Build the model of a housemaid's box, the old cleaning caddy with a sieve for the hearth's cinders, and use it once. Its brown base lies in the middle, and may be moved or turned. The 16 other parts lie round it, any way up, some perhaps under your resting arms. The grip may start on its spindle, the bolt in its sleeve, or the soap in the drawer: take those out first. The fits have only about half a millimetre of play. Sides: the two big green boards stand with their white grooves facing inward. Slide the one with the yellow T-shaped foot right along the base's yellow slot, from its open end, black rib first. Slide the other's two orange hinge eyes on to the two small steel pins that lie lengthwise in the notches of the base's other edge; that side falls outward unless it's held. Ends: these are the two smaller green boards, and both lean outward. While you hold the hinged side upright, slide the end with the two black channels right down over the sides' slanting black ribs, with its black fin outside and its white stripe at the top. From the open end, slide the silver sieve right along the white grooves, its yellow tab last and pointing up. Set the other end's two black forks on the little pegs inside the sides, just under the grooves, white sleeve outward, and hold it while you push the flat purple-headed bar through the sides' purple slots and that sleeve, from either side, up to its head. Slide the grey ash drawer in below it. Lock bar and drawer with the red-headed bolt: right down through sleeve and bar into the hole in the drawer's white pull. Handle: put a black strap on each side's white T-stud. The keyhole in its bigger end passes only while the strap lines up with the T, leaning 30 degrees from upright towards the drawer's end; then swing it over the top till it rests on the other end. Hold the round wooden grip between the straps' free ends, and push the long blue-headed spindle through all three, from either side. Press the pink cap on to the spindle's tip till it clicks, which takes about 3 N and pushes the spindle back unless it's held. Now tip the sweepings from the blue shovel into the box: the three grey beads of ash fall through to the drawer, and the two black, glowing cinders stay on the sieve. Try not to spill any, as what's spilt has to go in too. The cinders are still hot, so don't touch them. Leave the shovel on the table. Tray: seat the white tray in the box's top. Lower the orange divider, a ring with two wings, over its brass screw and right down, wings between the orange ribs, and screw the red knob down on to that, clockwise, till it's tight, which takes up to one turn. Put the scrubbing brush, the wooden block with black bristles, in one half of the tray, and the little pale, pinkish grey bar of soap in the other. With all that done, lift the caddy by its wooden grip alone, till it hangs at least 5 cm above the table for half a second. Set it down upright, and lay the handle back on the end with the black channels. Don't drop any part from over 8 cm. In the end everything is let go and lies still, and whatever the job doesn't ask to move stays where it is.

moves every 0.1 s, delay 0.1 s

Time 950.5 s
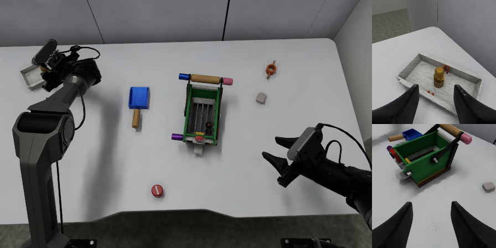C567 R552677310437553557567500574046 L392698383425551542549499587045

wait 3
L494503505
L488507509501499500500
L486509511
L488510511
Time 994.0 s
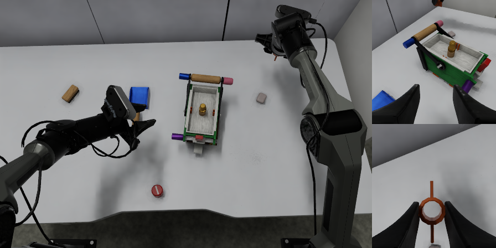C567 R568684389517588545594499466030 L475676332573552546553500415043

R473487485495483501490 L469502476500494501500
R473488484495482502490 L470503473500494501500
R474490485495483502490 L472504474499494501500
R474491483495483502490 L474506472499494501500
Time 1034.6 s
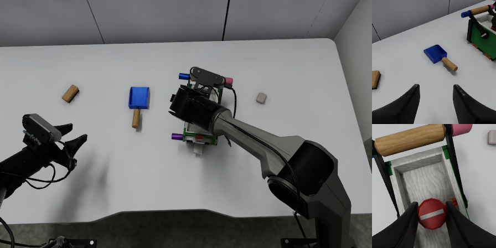C567 R511687343519587545591502459032 L432675321550553569581500441043

R502501500500504498490
hold
hold
hold
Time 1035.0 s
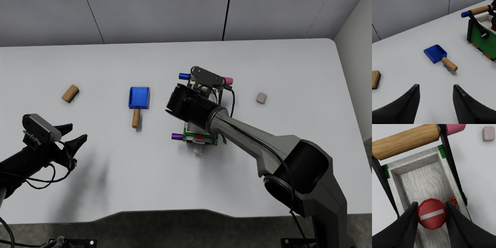C567 R512687343521587544589501455032 L432675321550553569581500441043

hold
hold
hold
hold
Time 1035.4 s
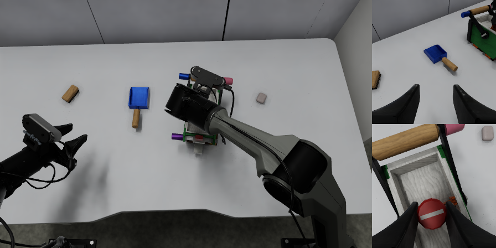C567 R512687343522587544589501454032 L432675321550553569581500441043

hold
hold
hold
R501501500500499500517
R501501500500499500517
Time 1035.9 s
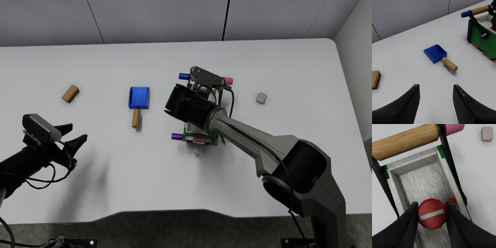C567 R512687343522587544589501454032 L432675321550553569581500441043

R501501500500500500515
R501498500
R501495500
R500495501
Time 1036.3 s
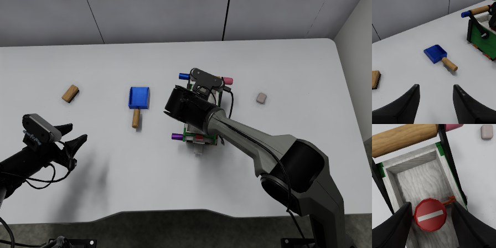C567 R512688343523587543589499454048 L432675321550553569581500441043

R500495501
R500495501
R500494501
R500494502502491501500
R501493503502483501500
R500492503502476501500
R498489504502474502500
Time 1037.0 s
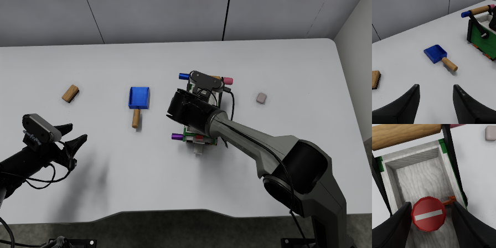C567 R512690342519587545593499463048 L432675321550553569581500441043

R499490503502474501500
R499490502502474501500
R498490501502474501500
R498491501501474501500
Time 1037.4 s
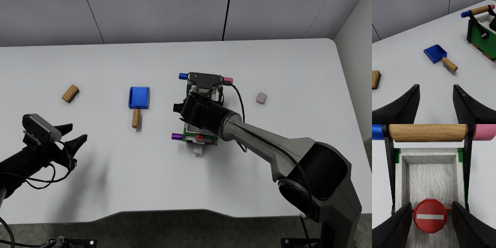C567 R512689343506587549600499490048 L432675321550553569581500441043

R498491501501474502500
R498490501501474502500
R498489501502474502500
R498489501502474502500
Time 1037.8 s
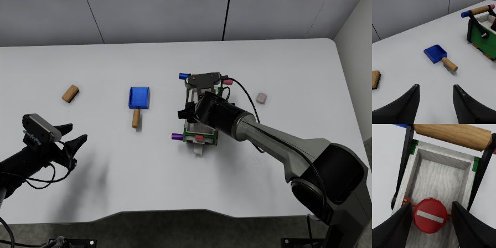C567 R511690343492588547598498519048 L432675321550553569581500441043

R498488501502474503500
R497488501502474503500
R497488501503474503500
R497488501503474503500
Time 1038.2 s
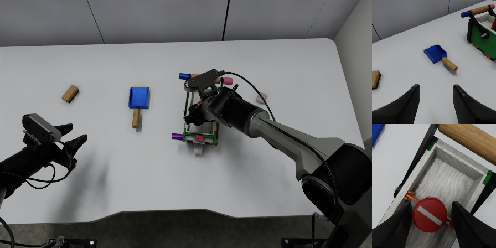C567 R511690343479588542589500546048 L432675321550553569581500441043

R498488501503474502500
R498488501503475502500
R498487501503475503500
R498487501502475503500
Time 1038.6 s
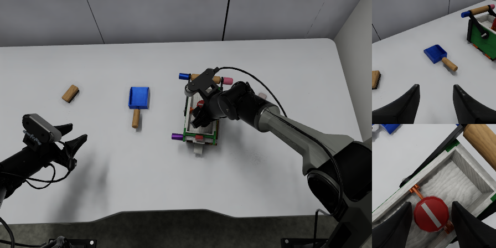C567 R511690343467588533572500570048 L432675321550553569581500441043

R498487501502475502500
R497488501502474502500
R498490500502482502500
R498492500501490502500
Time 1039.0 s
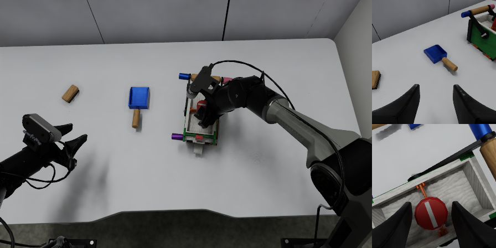C567 R511689343458588523550501587048 L432675321550553569581500441043

R498492501501497502500
R499491502
R499491502
R499491502
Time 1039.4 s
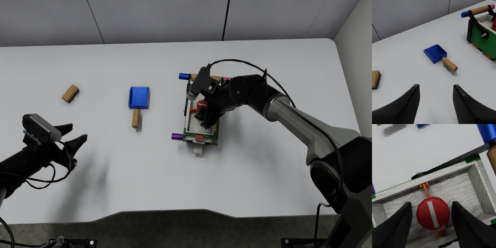C567 R511689342457588521545501589048 L432675321550553569581500441043

R499491502
R499491502
R499492502
R499493501
R500494501
R500494500
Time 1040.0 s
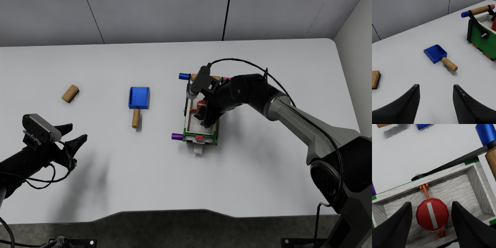C567 R510688343456587521545501589048 L432675321550553569581500441043

R500494500
R500494500
R500495500
R500495500
R500496500
R500497500
R500497500
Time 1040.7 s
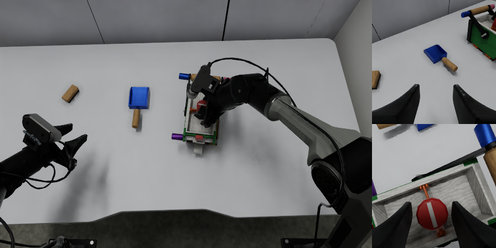C567 R510688343456587521545501589048 L432675321550553569581500441043

R500498500
hold
hold
hold
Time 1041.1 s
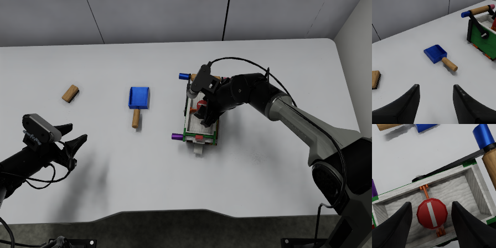C567 R510687343456587522545501589048 L432675321550553569581500441043

R500500500500500500460
R500500500500500500460
R500500500500500500466
R500500500500500500469
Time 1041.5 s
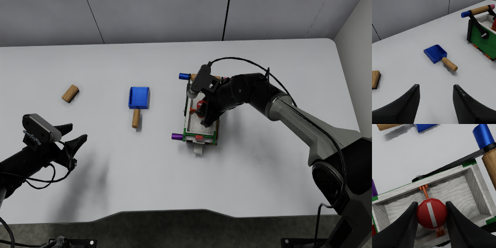C567 R510687343455587522545501589032 L432675321550553569581500441043

R500500500500500500469
R500500500500500500469
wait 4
R500500500500508500490
R499499500500516501490
R500500502500523501490
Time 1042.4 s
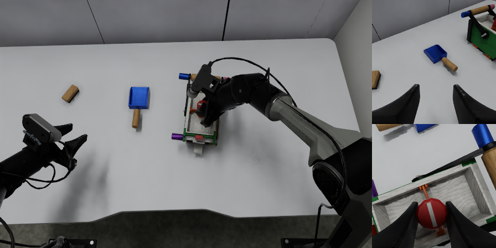C567 R510687343456587523549502587032 L432675321550553569581500441043

R499500502501524500490
R499499502501525500490
R499499502502525500490
R499500502502525500490
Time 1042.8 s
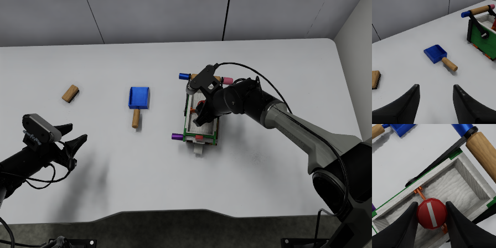C567 R511687343464587533570502571032 L432675321550553569581500441043

R500501502501524500490
R500500502501524501490
R500501501501524501490
R500501501501524500490
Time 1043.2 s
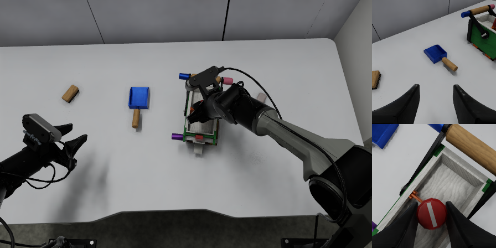C567 R511687343475587542587502549032 L432675321550553569581500441043

R500502501500525499490
R500501502500525499490
R500501502500525499490
R500501502501524499490
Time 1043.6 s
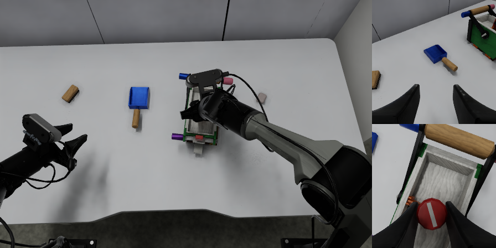C567 R511687343488587547597502523032 L432675321550553569581500441043

R500501501501524499490
R500501501501524499490
R501500501501524499490
R500500501501525499490
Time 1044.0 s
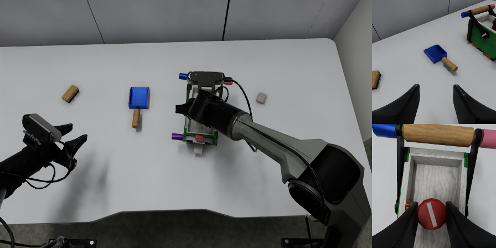C567 R511687343501588548600502495032 L432675321550553569581500441043

R500500501501524499490
R500500501501516499490
R499500501502508499490
R499500502502502498490
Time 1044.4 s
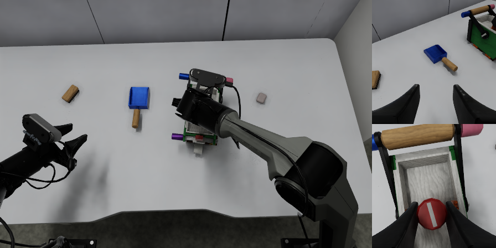C567 R512687343512588546596502471032 L432675321550553569581500441043

R498500502
R498500502
R499500502
R499500502
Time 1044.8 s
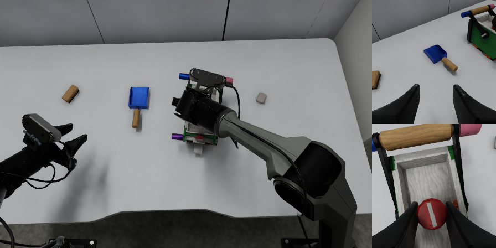C567 R512687343513588546596502471032 L432675321550553569581500441043

R498499502
R498499501
R498500501
R498500501
R499500502
R499500502
R499500502502500499517
R499500502502500499517
R499500502502499498515
R499500501
R498500501
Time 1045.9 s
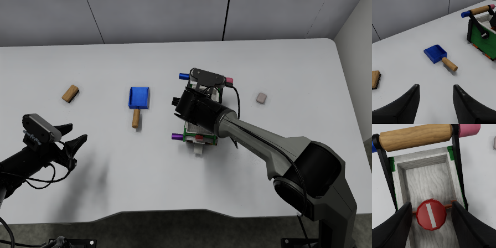C567 R512687343513587547595502470048 L432675321550553569581500441043

R498500501
R498501501
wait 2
R498500501501492499500
R498500502501485499500
R498500502501478499500
R498499502502476500500
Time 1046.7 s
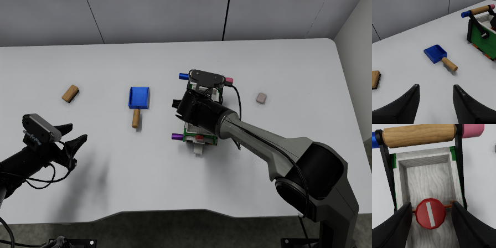C567 R512687343510587548598500479048 L432675321550553569581500441043

R499500502501476500500
R499500501501476500500
R498501501501476500500
R497500501501476500500
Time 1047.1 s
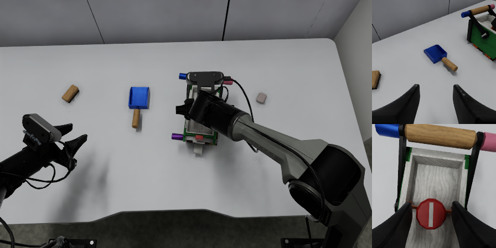C567 R511687343497587549600500505048 L432675321550553569581500441043

R497500501501476500500
R497500501501476501500
R498500501501476501500
R498500500501476501500
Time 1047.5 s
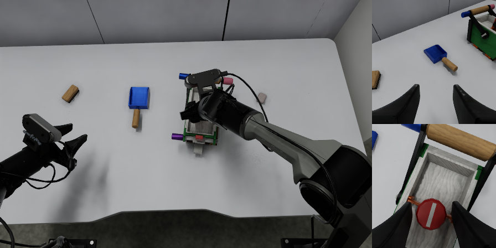C567 R511687343485587546595500531048 L432675321550553569581500441043

R497499500501476500500
R497499500501476500500
R498499500501477501500
R498499500501477501500
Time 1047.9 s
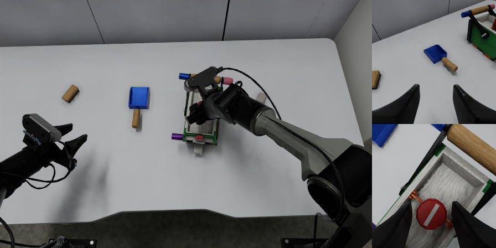C567 R511687343473588540583500555048 L432675321550553569581500441043

R498499501501484501500
R498499501501492501500
R499499501
R500499502
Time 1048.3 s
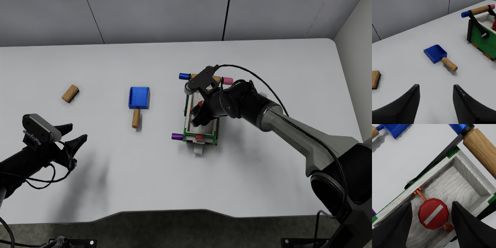C567 R510687343466588534573501568048 L432675321550553569581500441043

R500499502
R500499502
R500499502
R500499502
R500499502
R500499502
R500499502
R500499502
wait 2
R499499501501500501460
R500499500501500500460
R500500500501500500466
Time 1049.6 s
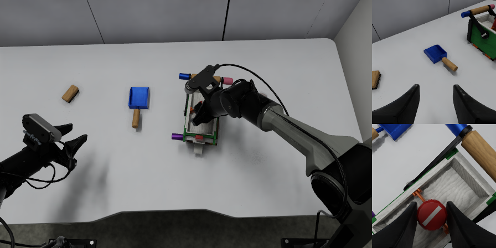C567 R510687343466587535573501568033 L432675321550553569581500441043

R500500499500500500469
R500500499500500500469
R500500499500500500469
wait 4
R500500499500508500490
R500500500500516500490
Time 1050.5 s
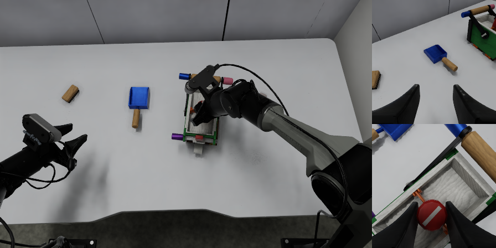C567 R510687343466587536574501568032 L432675321550553569581500441043

R501501500500522500490
R501501500500524500490
R501501500500525500490
R501502500499526500490
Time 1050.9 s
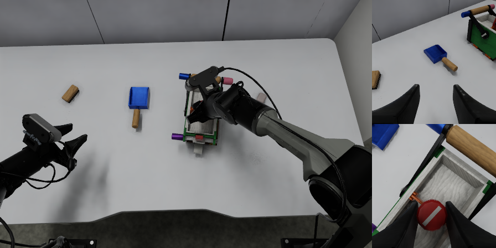C567 R511687343474587543587502549032 L432675321550553569581500441043

R502502501499526499490
R502502501498528500490
R503502501499520500490
R503502500499512500490
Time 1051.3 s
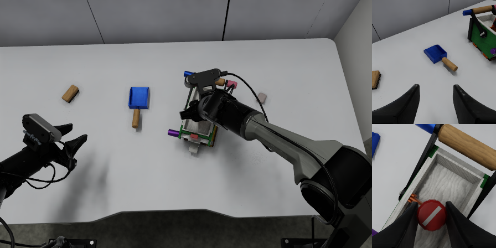C567 R511687343486587548597501526032 L432675321550553569581500441043

R502502500499506499490
R502503500499504499490
R502503500499504499490
R502503500499504499490
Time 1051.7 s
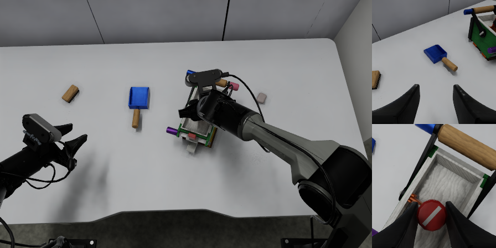C567 R511687343488587549598501521032 L432675321550553569581500441043

R502503500499504499490
R502503500499503499490
R502503500499503499490
R502503500499503499490
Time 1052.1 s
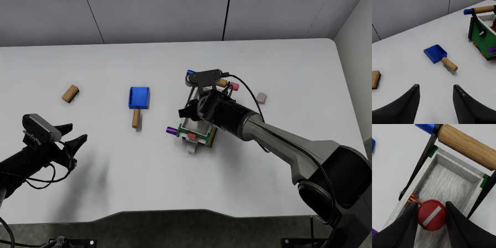C567 R511687343488587549598502520032 L432675321550553569581500441043

R502503500499503499490
R502503500499503499490
R502503500499503499490
R502503500499503499520
R502502500499502499520
R502502500499501499517
hold
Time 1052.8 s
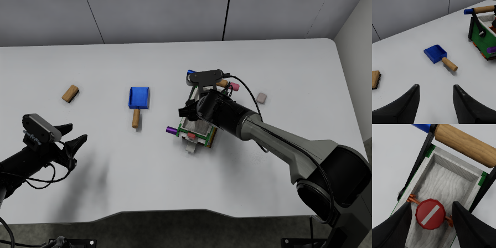C567 R511687343490587548599502516050 L432675321550553569581500441043

hold
hold
hold
hold
hold
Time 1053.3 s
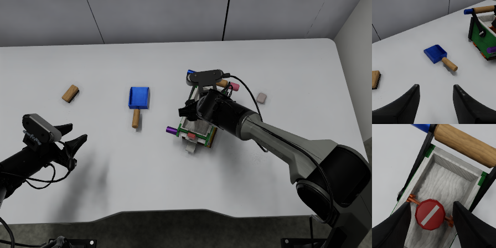C567 R511687344491587548599502517050 L432675321550553569581500441043

R501493495
R501485491
R502478487
R501473484
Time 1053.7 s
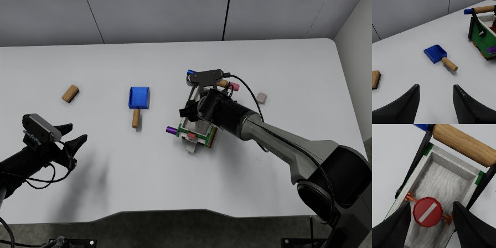C567 R512686343492587548598500517050 L432675321550553569581500441043

R499480488
R499489492
R499495495
R498496496
